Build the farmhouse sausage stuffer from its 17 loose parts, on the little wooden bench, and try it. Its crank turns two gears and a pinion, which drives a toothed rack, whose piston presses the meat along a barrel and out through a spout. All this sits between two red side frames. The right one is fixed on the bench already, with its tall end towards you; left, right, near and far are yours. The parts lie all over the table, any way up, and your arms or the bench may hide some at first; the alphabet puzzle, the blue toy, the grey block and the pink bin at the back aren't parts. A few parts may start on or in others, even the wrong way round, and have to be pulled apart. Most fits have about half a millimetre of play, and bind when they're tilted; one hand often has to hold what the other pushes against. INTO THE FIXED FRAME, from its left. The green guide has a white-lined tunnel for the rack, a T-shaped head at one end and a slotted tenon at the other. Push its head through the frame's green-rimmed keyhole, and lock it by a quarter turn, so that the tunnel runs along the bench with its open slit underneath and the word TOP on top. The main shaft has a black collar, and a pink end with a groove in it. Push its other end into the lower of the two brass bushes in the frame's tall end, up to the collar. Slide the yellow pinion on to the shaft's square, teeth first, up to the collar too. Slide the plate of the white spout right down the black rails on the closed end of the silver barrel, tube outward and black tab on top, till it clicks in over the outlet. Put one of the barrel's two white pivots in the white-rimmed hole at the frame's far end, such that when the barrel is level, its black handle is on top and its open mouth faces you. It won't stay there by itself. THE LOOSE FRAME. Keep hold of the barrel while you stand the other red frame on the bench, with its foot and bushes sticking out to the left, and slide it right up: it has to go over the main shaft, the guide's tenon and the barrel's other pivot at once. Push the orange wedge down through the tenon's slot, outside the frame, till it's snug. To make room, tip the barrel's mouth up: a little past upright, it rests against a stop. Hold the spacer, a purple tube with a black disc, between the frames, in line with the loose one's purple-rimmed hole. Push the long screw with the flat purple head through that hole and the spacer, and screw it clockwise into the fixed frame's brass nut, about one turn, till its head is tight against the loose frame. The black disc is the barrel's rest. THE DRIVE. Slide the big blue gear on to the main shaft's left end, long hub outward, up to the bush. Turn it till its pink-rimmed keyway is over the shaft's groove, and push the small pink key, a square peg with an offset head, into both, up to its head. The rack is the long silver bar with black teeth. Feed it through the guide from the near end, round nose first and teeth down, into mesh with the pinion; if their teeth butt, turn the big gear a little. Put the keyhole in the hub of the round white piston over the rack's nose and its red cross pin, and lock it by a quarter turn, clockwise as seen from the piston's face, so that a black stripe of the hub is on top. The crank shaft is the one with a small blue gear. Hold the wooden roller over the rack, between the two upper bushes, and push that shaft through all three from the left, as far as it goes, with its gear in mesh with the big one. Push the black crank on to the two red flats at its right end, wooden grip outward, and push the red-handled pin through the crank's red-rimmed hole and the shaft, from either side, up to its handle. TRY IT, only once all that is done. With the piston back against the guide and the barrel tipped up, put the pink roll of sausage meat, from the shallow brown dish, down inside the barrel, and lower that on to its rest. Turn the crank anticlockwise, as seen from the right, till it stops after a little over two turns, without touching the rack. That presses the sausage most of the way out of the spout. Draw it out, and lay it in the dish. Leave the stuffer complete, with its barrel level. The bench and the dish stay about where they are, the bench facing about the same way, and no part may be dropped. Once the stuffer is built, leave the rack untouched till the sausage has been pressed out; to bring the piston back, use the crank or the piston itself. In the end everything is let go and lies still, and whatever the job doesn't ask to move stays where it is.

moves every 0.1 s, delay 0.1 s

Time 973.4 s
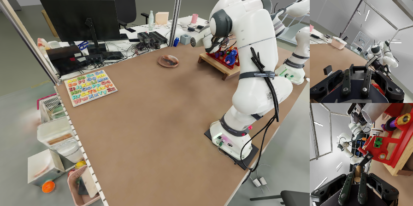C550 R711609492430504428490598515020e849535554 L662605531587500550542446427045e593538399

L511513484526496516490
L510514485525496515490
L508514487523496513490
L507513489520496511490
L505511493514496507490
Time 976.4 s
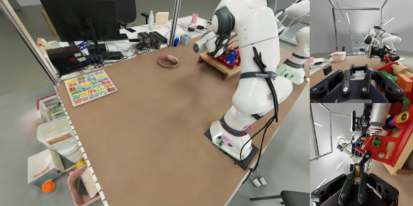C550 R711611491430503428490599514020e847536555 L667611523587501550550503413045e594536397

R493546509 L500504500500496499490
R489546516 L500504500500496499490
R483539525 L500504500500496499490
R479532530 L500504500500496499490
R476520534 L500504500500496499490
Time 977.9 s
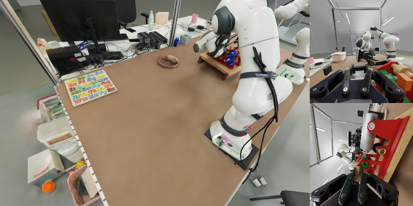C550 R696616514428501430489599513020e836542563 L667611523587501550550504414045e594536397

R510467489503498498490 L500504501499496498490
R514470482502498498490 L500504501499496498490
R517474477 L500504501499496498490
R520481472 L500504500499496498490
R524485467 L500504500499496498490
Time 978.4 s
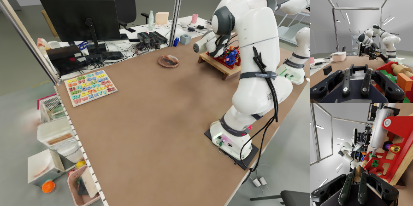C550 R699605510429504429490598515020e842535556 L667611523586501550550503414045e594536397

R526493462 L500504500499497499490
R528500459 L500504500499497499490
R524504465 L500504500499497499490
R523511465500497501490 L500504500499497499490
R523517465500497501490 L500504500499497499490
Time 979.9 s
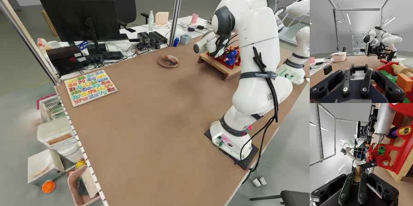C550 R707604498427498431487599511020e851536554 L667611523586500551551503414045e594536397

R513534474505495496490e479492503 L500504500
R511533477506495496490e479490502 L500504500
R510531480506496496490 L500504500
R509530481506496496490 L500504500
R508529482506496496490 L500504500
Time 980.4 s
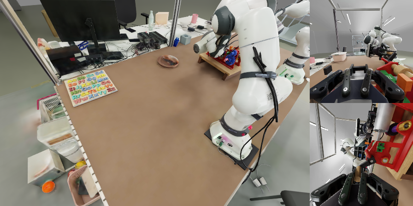C550 R709606496428498431487599510020e851537554 L667611523586500551551503414045e594536397

R507528483506496496490 L500504500
R507528483506496496490 L500504500
R507528483506496496490 L500504500
R507528483506496496490 L500504500
R507527484506496495490 L500504500
R507527484506496495490 L500504500
R507527484506496495490 L500504500
R507527484506496495490 L500504500
R507527484506496495490 L500504500
R507527484506496495490 L500504500
R507527484506496495490 L500504500
R500500500500500500490 L500504500
L500504500
L500504500
R504505494 L500504500
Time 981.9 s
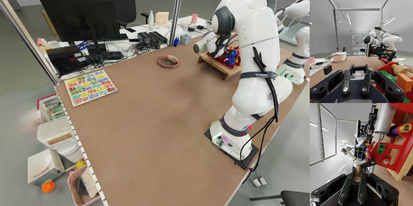C550 R708604498427497432486598510020e851537554 L667611523586500551551503414045e594536397

R507508489 L500504500
R508509487500497498490e498500501 L500504500
R508509487500497498490e498500501 L500504500
R508509486500497498490 L500504500
R509510486500497498490 L500504500
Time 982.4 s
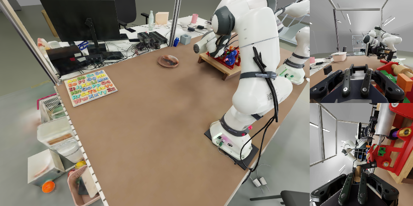C550 R707603499426496433486598511020e851537554 L667611523586500551551503414045e594536397

R509510485500497498490 L500504500
R509510485500497498490 L500504500
R509510485500497498490 L500504500
R508508489503493495490 L500504500
R507505493506489491490 L500504500
R504505498506489491490 L500504500
R502506500505491493490 L500504500
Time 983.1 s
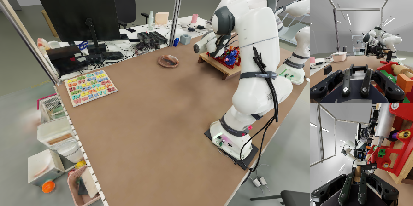C550 R705602501427499431488599512020e850536554 L667611523586500551551503414045e594536397

R503509500503492495490 L500504500
R504510501501493497490 L500504500
R509509494500494497490 L500504500
R513508488499494498490 L500504500
R519508479499494498490 L500504500
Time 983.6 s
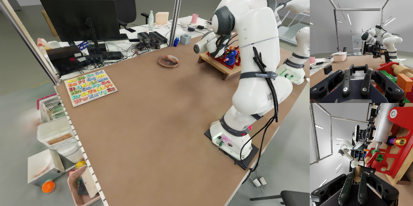C550 R702602505429505430491598516020e847533553 L667611523586500552552503414045e594536397

R523508473499494498490 L500504500
R527511467499494498490 L500504500
R530513464499495498490 L500504500
R530518462499495498490 L500504500
R530522462500496499490 L500504500
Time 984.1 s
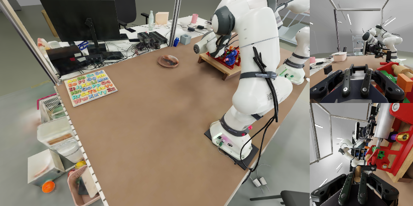C550 R705602501430504429492599514020e848532552 L667611523586500552552503415045e594536397

R528526465501496499490 L500504500
R526528469501497499490e496497499 L500504500
R523528473501497499490 L500504500
R520525477501497499490 L500504500
R519525479502497498490 L500504500
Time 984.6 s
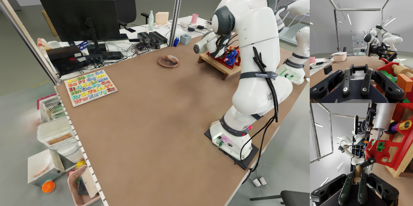C550 R709605495431503428491599513020e849533552 L667611523585500552552503415045e594536397

R517526481502497498490 L500504500
R517527481502497498490 L500504500
R517529481502497498490 L500504500
R517529481502498498490 L500504500
R516526483502498498490 L500504500
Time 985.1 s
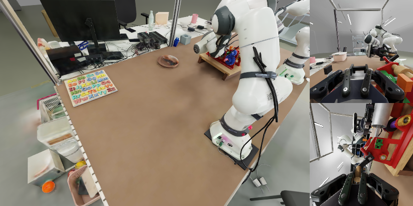C550 R710608493431503427491599513020e848533553 L667611523585499552552503415045e594536397

R514523485502498498490e489493499 L500504500
R513521486503498498490e490492498 L500504500
R513520487503498498490 L500504500
R513520487503497498490 L500504500
R513520487503497498490 L500504500
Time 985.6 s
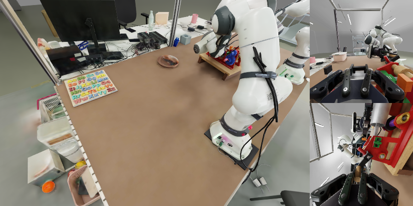C550 R711609493431502428490599512020e847534554 L667611523585499552552503415045e594536397

R513520487503497498490 L500504500
R513520487503497498490 L500504500
R513520487503497497490 L500504500
R513520487503497497490 L500504500
R513518488503497497490 L500504500
R512516489503497498490 L500504500
R512516489502498498490 L500504500
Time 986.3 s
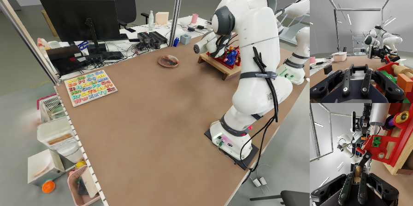C550 R711610492431502428490599512020e847534554 L667611523585499552552502415045e594536397

R512516489502498498490 L500504500
R512515489502498498490 L500504500
R512515490502498498490 L500504500
R511514490502498498490 L500504500
R511514490502498498490 L500504500
R511514490502498498490 L500504500
R511514490502498498490 L500504500
R511514490502498498490 L500504500
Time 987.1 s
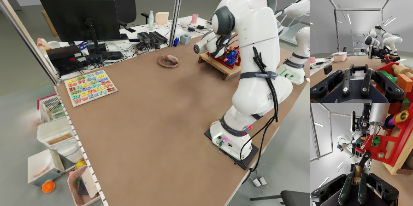C550 R711611492431502428490599512020e846534554 L667611523585499552552502415045e594536397

R511512491502498498490 L500504500
R509509492502498498490 L500504500
R508506492501498499490 L500504500
R508504492 L500504500
R508504493 L500504500
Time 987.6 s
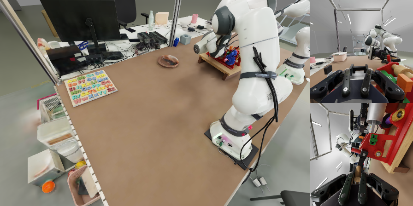C550 R712613491431504428491599514020e845533554 L667611523585499552552502415045e594536397

R508503493 L500504500
R508503493 L500504500
R508503493 L500504500
R508503493 L500504500
R508503493 L500504500
R508503493 L500504500
R508503493 L500504500
R508503493 L500504500
R508509493 L500504500
R509515493 L500504500
R508522495 L500504500
R507527496 L500504500
R504530500 L500504500
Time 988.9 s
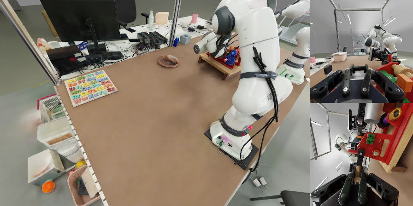C550 R712617491431504428492599514020e843534556 L667611523585499552552502415045e594536397

R502530504 L500504500
R499528508 L500504500
R496525511 L500504500
R494520514500497501490 L500504500
R492517516500497501490 L500504500
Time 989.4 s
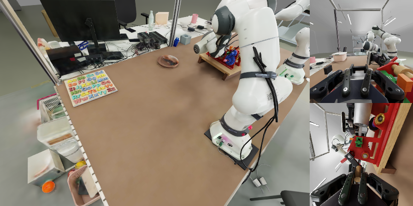C550 R710627495431506428493599514020e836538560 L667611523585499552552502415045e594536397

R490513520 L500504500
R488509522 L500504500
R487503524 L500504500
R486497526498498498490 L500504500
R486490526498498498490 L500504500
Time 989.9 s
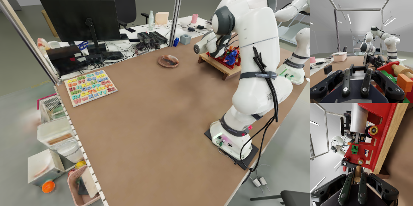C550 R705630502431506427491598516020e832541563 L667611523585499552552502415045e594536397

R486484526498498499490 L500504500
R488477522498498499490 L500504500
R490471519498498499490 L500504500
R493466514499497499490e510486489 L500504500
R497462510499497499490e513483487 L500504500
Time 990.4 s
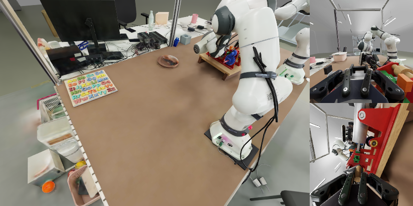C550 R700626511431506428492598516020e831539562 L667611523585499552552502415045e594536397

R501459504498497499490 L500504500
R505458497498496499490 L500504500
R511460490498496499490 L500504500
R515464484498496498490 L500504500
R519468478498497498490 L500504500
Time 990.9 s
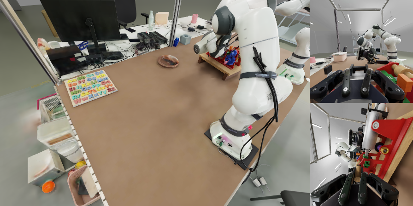C550 R697613514431505428491598516020e835535558 L667611523585499552552502415045e594536397

R522473474498497497490 L500504500
R524479471498497497490 L500504500
R526485469498497497490e524488480 L500504500
R527492468498497497490e522491483 L500504500
R527498467499498496490 L500504500
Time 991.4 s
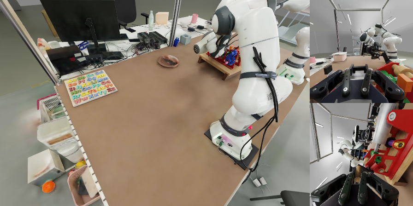C550 R702604506431504427489598515020e842530552 L667611523585499552552502415045e594536397

R526504469499498496490 L500504500
R524509471500499497490 L500504500
R521514477 L500504500
R518516480 L500504500
R516518483 L500504500
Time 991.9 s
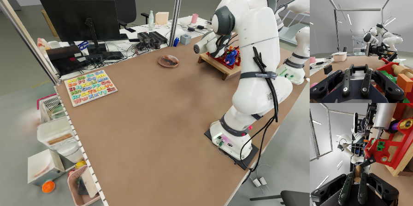C550 R710606495434505425492599514020e845528550 L667611523585499552552502415045e594536397

R514520485 L500504500
R512524488 L500504500
R511526490 L500504500
R509528493 L500504500
R506528496 L500504500
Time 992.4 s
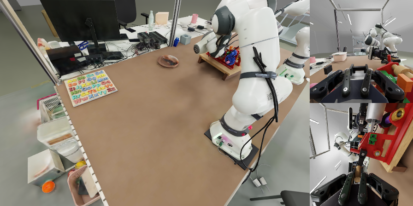C550 R712615491433507426493598516020e842530553 L667611523585499552552502415045e594536397

R504528499 L500504500
R502526502 L500504500
R502522502 L500504500
R502518503 L500504500
R502515503 L500504500
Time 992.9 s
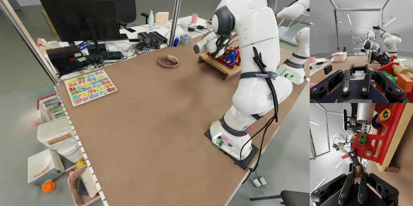C550 R711624493432505427492599514020e837536558 L667611523585499552552502415045e594536397

R502513503 L500504500
R503511501 L500504500
R502510502 L500504500
R502510502 L500504500
R501511503 L500504500
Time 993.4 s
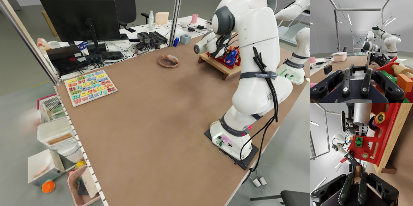C550 R710626495432505427492599514020e835538561 L667611523585499552552502415045e594536397

R502509503e497506504 L500504500
R503508501e498505503 L500504500
R504506499 L500504500
R505505498 L500504500
R505505498 L500504500
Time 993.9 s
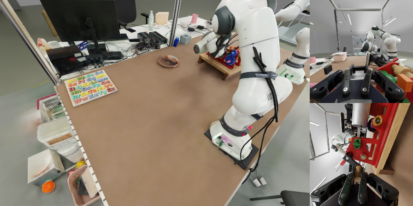C550 R709628496432505427492599514020e834539561 L667611523585499552552502415045e594536397

R505505498 L500504500
R505505498 L500504500
R505505498 L500504500
R505504498 L500504500
R505505498 L500504500
R505505498 L500504500
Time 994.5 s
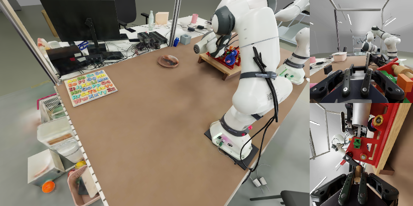C550 R709628496432505427491599514020e834539562 L667611523585499552552502415045e594536397

R505505498 L500504500
R505505498 L500504500
R505505498 L500504500
R504506501 L500504500
R502507503 L500504500
R502507503 L500504500
R501507504 L500504500
R501507505 L500504500
R501507504 L500504500
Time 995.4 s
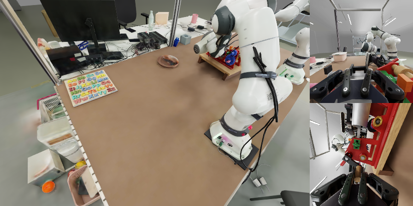C550 R708628497432504426491599514020e833540562 L667611523585499552552502415045e594536397

R502506503 L500504500
R503505502 L500504500
R503505502 L500504500
R503505502 L500504500
R503505502 L500504500
R503505502 L500504500
R503505502 L500504500
R503505502 L500504500
R503505502 L500504500
R503505502 L500504500
R503505502 L500504500
R503505502 L500504500
R503505502 L500504500
R503505502 L500504500
R502505504 L500504500
R500506506 L500504500
R499506508 L500504500
R498506509 L500504500
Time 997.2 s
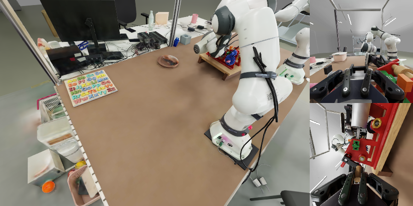C550 R708629498433504426490598515020e833540563 L667611523585499552552502415045e594536397

R499505509 L500504500
R499505509 L500504500
R500504507 L500504500
R500504506499500497490 L500504500
R501503505499500497490 L500504500
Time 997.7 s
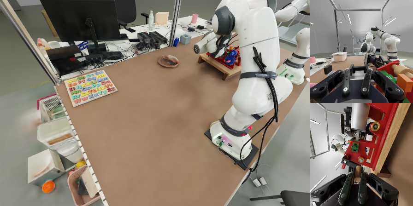C550 R707630499433505426490598516020e832541563 L667611523585499552552502415045e594536397

R501503505499500497490 L500504500
R501503505 L500504500
R501503505 L500504500
R501503505 L500504500
R501503504 L500504500
R501503504 L500504500
R501503504 L500504500
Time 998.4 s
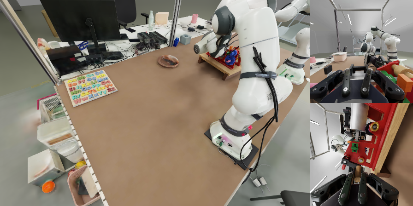C550 R707630500433505426491598515020e832541563 L667611523585499552552502415045e594536397

R501503504 L500504500
R501503504 L500504500
R502503503 L500504500
R502503503 L500504500
R502503503 L500504500
R502503503 L500504500
R502503503 L500504500
R500503505 L500504500
R499503507 L500504500
R498503508 L500504500
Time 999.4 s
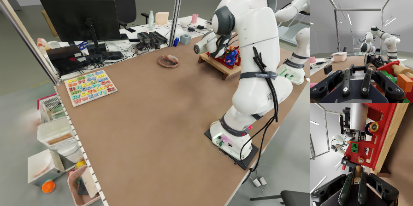C550 R706630500433505426491599515020e832541563 L667611523585499552552502415045e594536397

R497502509 L500504500
R498502509 L500504500
R498502508 L500504500
R498502508 L500504500
R498502508 L500504500
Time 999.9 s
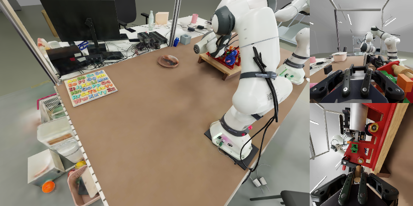C550 R706630500433505426491599515020e831541563 L667611523585499552552502415045e594536397

R498502508 L500504500
R498502508 L500504500
R498502508 L500504500
R498502508 L500504500
R498502508 L500504500
R498502508 L500504500
R498502508 L500504500
R498502507 L500504500
R498502507 L500504500
R498502507 L500504500
R498502507 L500504500
R503503500 L500504500
R507504492 L500504500
R507504492 L500504500
R507504493 L500504500
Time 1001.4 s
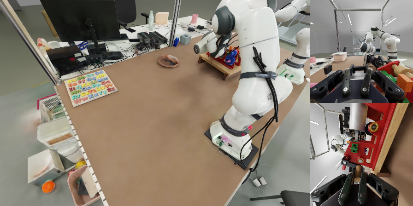C550 R706630500434505425492599514020e831541563 L667611523585499552552502415045e594536397

R506504495500502500521 L500504500500499501517
R505505496501502500521 L500504500500499501517
R505505496501502500521 L500504500500499501517
R503500496501501501513 L501503500500499500511
R500496496 L501502500
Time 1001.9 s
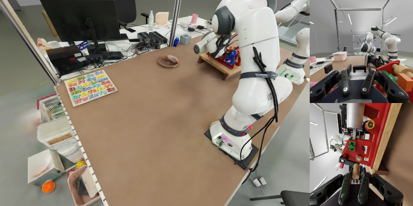C550 R708632499433506426494599514039e832541563 L666612523585500553553502415062e594536397

R498493496
R498493496
R498493496
R498493496
R498493496
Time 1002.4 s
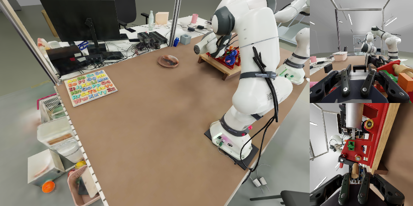C550 R709633499433506426494599514041e832541563 L667612524585499553553502415062e594536398

R498493497
R498494498
R498495500
R498496501
R503496507 L488499491
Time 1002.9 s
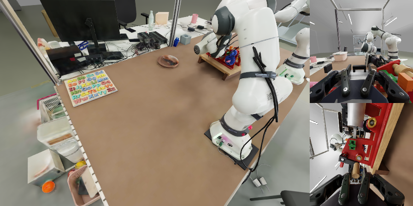C550 R708632498434506425492599515041e832541563 L667612524585499553553502415062e594536398

R509495513 L476499484
R519495523 L464494480497499499484
R528494530 L456488477495499497484
R535493534e529481480 L456479486488497493487
R538494536e528480479 L456470498483495490494
